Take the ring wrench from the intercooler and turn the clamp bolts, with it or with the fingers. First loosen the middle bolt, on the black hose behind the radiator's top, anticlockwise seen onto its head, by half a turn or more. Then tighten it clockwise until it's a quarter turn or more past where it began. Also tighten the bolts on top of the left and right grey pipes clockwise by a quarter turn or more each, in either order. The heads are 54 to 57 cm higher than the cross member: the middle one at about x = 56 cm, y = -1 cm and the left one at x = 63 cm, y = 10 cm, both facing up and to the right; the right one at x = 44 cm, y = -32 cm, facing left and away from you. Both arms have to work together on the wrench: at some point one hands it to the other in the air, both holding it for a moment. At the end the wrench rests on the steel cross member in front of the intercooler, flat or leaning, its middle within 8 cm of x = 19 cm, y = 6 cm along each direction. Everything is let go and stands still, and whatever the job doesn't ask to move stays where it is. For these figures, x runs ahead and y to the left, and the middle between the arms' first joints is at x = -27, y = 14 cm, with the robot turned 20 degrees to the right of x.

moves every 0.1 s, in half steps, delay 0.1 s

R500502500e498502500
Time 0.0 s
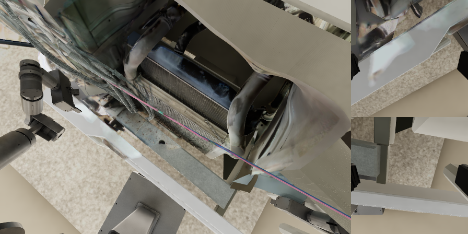C572 R616713213502600501588499453096e617698161 L377711336501600498533498406096e339699310

R496510499497498494500e492506501
R493522497492498489500e487510504
R489530496489498486500e479516506
R487534494489494484500e470520505
R485538494487492480500e466522506
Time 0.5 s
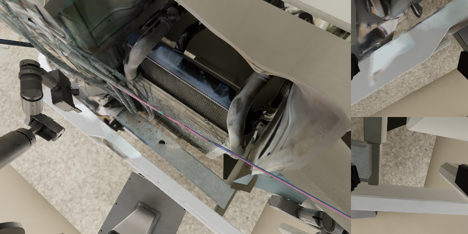C572 R615718212511599495588488454096e614701162 L377711336501600498533498406096e339699310

R480538491486494476500e463524506
R476536490487492472500e456528505
R474530490487490472500e452528504
R470524489487490472500e450528502
R466518489491488469500e447528501
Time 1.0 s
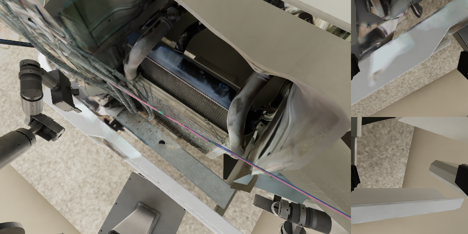C572 R610728210537592484584460463096e603708163 L377711336501600498533498406096e339699310

R464510490493488469500e447526499
R462504490493488471500e445524497
R460498490497488472500e444524495
R458492491500490476500e448520494
R458488491500490478500e453516496
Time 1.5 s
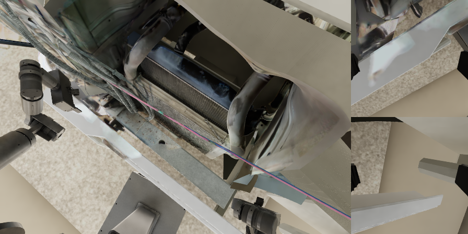C572 R600728207563576485571435474096e588714162 L377711336501600498533498406096e339699310

R458484491501490480500e455514495
R462484490501492484500e461512494
R466484491504492487500e466510493
R472486492504494489500e473508494
R479490495503496491500e479506497
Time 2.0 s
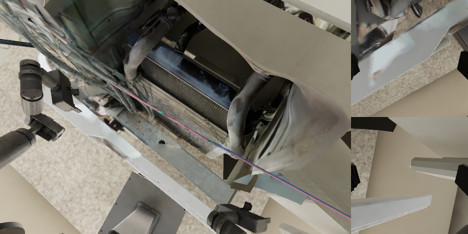C572 R591724204576564492561424477096e578718161 L377711336501600498533498406096e339699310

R488494498e488502498
R496498499e496500501
hold
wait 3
R482498515508498501500e480502501
R440492555527492506500e433508501
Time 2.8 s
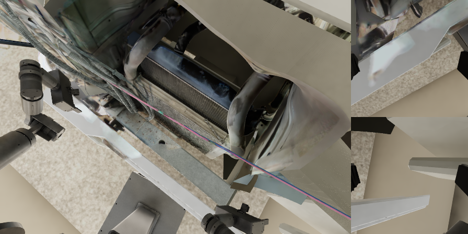C572 R588723204578562494559423476096e572719160 L377711336501600498533498406096e339699310

R393478591548488510500e380510498
R362458606563488516500e346502491
R354442597562492522500e341492484
R373438576553494524500e361482482
R420458542533498517500e415484486
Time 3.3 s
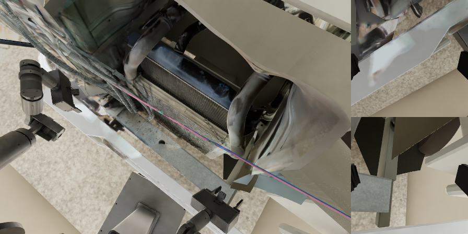C572 R557712229569564534571451449096e543719159 L377711336501600498533498406096e339699310

R468482513511500506500e467492495
R494498503
hold
hold
hold
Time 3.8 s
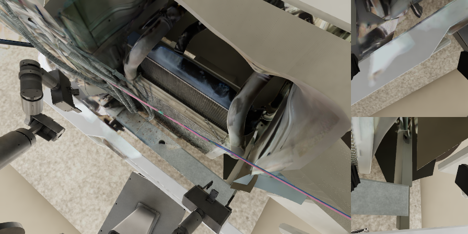C572 R550708232566564540573459445096e533717157 L377711336501600498533498406096e339699310

R497498505502498502500e498500498
R491494522505494503500e489498496
R486492541507488503500e479494493
R479488556509484505500e470492489
R473486567513482508500e462490488
R468482576518480511500e457488487
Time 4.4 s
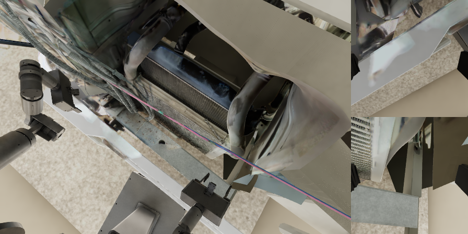C572 R547705243559562552580466451096e528716155 L377711336501600498533498406096e339699310

R464478579518480511500e453484486
R464476579520482513500e451482486
R468474576523484514500e453480484
R474474565522488513500e455480483
R479472558522490513500e459480485
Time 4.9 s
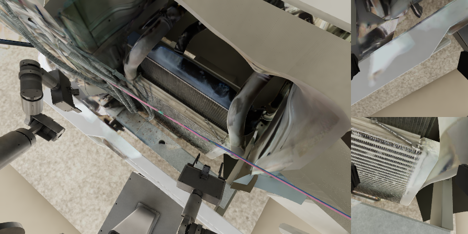C572 R538699263542556571590483460096e516712152 L377711336501600498533498406096e339699310

R486476549520492513500e464482488
R492480536516496510500e472484488
R496486523511498506500e478488491
R498492512507498505500e489494494
R499500504e495498497
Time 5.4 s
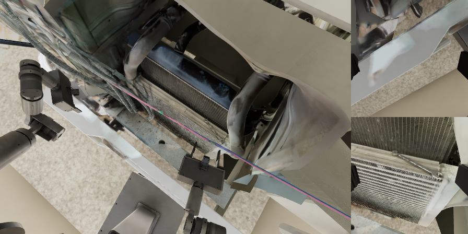C572 R535692275533546583593499464096e508707149 L377711336501600498533498406096e339699310

hold
hold
hold
hold
R508504509500506500460
R513510518498514500460
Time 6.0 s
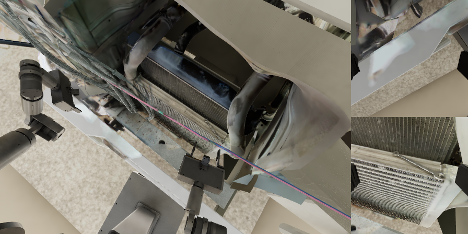C572 R535692276532545583593500464096e507707148 L377711336501600498533498406096e339699310

R513510520498514502460e525508538
R513508520498514502467e542516546
R515504520500512500486
R511506520500512500500
R515512520498514502500e531504541
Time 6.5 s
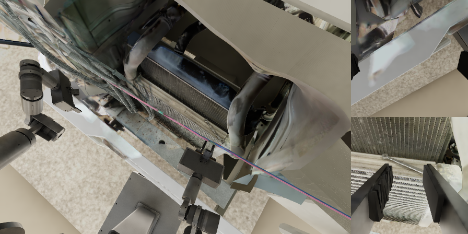C572 R539695281542547577588500452030e511707157 L377711336501600498533498406096e339699310

R513510520498514502500e545508549
R518506521500514500500
R513506518498512500500
R513510518498512500500e532498543
R513510520500514502500e544502547
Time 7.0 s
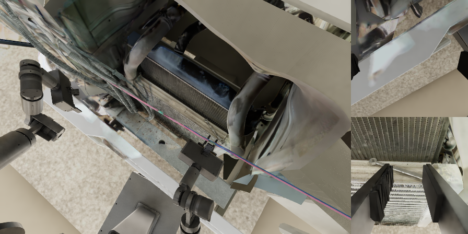C572 R542698286551549570581501441029e516706167 L377711336501600498533498406096e339699310

R518508521500514500500
R515510520498514500500
R513510516498512502500e523490539
R513510516498512502500e533494539
R515510518500512500500
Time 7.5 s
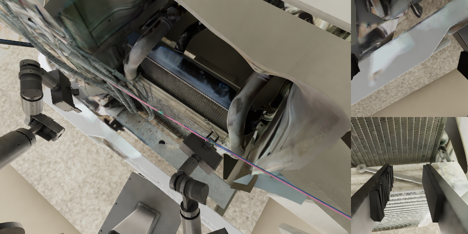C572 R546702291559551562572501431029e522705178 L377711336501600498533498406096e339699310

R513510516500512500500
R512510512498510502500
R508508513498508502500e526490532
R508506511500508500500e532492533
R510502509500508498500
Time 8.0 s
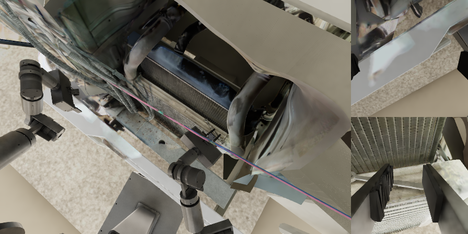C572 R549705295564553555565501424029e526702186 L377711336501600498533498406096e339699310

R507506507498506500500
R505506507500506502500
R507508505500506502500e519494519
R505508505500506500500e524494520
R507504505
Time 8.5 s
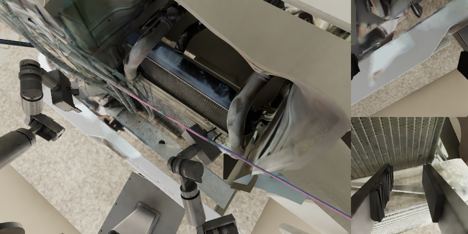C572 R551707296567553551560500420029e529700190 L377711336501600498533498406096e339699310

R505504503500504500500
R505504503
R503502504500504500500e515494516
R505504503e519494517
R505502505500502500500
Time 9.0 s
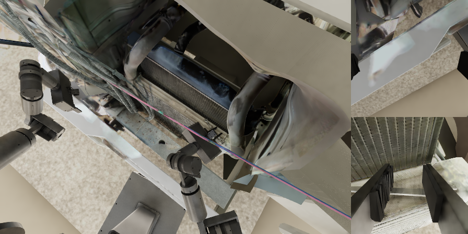C572 R552708297569554548557500418029e531698193 L377711336501600498533498406096e339699310

R502504502
R502502502500504502500
R503504504
R503502504e514494514
R502502502500502500500e519494515
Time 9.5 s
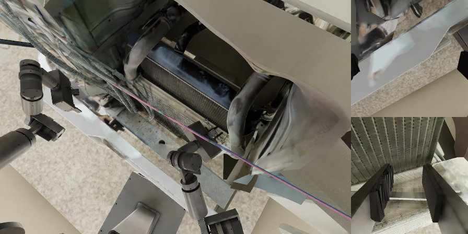C572 R553709298570554547556500417029e533697195 L377711336501600498533498406096e339699310

R505502503500504498500
R505502503
R502502502500502502500
R502504502
R502502502500504500500
